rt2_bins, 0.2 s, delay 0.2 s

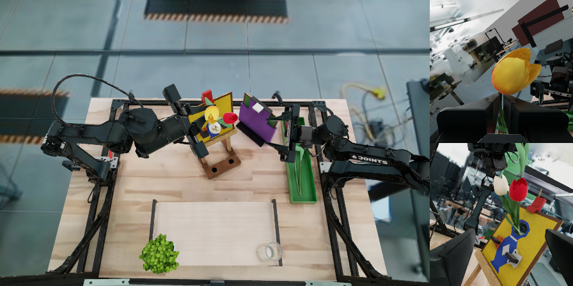R 76 -158 300, -1 98 22, 91 -8 41, 69. L 40 20 487, 53 -85 0, -72 -44 -54, 4. Camera -311 7 1040, 42 1 -91, 1 -100 0

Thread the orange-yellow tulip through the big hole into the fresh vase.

0 128 128 128 128 128 128 31 143 130 112 129 137 131 255
